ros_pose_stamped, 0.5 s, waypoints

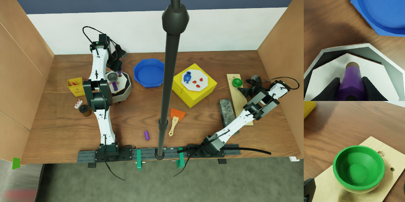R 404 -572 55, 69 58 -43, 64 -77 -1, 91. L 476 228 179, 26 -20 -94, -64 -77 -1, 23. Camera -189 46 992, 47 -1 -88, -4 -100 0
right_pose: {position: {x: 0.4043, y: -0.5723, z: 0.0551}, orientation: {x: -0.796, y: -0.285, z: -0.502, w: 0.186}}
right_gripper: {position: 0.0915}
left_pose: {position: {x: 0.4756, y: 0.2277, z: 0.1792}, orientation: {x: 0.927, y: -0.337, z: 0.159, w: 0.051}}
left_gripper: {position: 0.0232}

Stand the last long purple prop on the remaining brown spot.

right_pose: {position: {x: 0.4044, y: -0.5722, z: 0.0551}, orientation: {x: -0.795, y: -0.286, z: -0.502, w: 0.185}}
right_gripper: {position: 0.0924}
left_pose: {position: {x: 0.4747, y: 0.2281, z: 0.1754}, orientation: {x: 0.927, y: -0.337, z: 0.155, w: 0.052}}
left_gripper: {position: 0.0068}
